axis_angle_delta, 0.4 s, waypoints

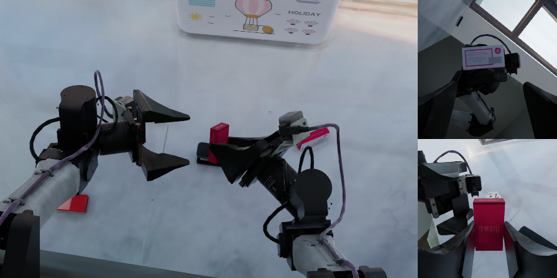R 423 -12 176, 62 78 6, 67 -50 -56, 35. L 416 64 186, 38 -90 -22, 59 6 80, 87. Camera 47 -45 1033, 41 7 -91, 16 -99 0

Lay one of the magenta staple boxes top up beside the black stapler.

right position: 0.1 -0.1 0.5; rotation: 0.57 -0.54 -0.62 4.0; gripper: 0.0
left position: 0.6 -1.2 -1.1; rotation: -0.32 0.88 -0.35 4.5; gripper: 8.7
